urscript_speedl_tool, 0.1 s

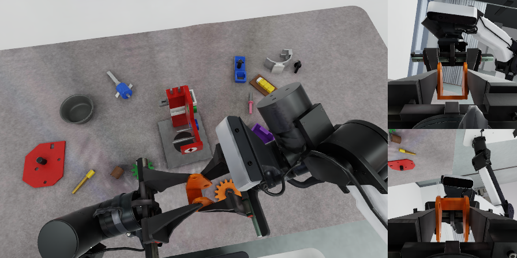R 13 410 59, -81 51 -28, 20 -20 -96, 41. L -3 389 60, 93 -27 25, 20 -19 -96, 41. Camera 748, 0 92 39, 100 0 0

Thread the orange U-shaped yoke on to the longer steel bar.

speedl(in_tool([-0.005, -0.003, -0.002, 0.03, -0.02, -0.04]), a=5) # right
rq_move(255) # right
speedl(in_tool([0.002, -0.014, 0.000, 0.08, 0.01, 0.04]), a=5) # left
rq_move(255) # left
